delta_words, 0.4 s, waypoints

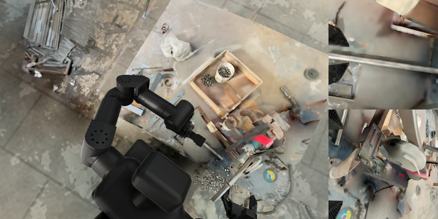R 368 1042 -138, 38 56 73, 89 -1 -46, 108. L 146 1175 144, 33 94 6, -52 23 -82, 28. Camera 1273, 0 98 22, 100 0 0

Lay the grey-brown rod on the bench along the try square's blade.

L right 44 down 28 near 39 tipaway 1 cw 7 tipleft 5 close 1
